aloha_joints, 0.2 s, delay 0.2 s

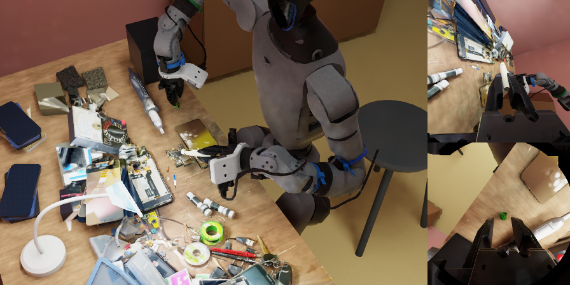R joints -25 -83 51 -9 -19 -23 54, 162 -253 29, -8 7 -99, 71 71 -1, 31. L joints 6 20 7 -40 -108 57 35, 216 30 132, 60 -72 -34, -13 -51 85, 8. Camera 503 693 983, -28 -60 -75, -91 42 1
[0.107, 0.355, 0.120, -0.704, -1.878, 0.999, 0.615, 0.10, -0.444, -1.457, 0.884, -0.157, -0.334, -0.404, 0.948, 0.38]

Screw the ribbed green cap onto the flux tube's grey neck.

[0.107, 0.355, 0.120, -0.704, -1.878, 0.999, 0.615, 0.00, -0.539, -1.362, 0.900, 0.164, -0.170, -0.725, 1.049, 0.39]
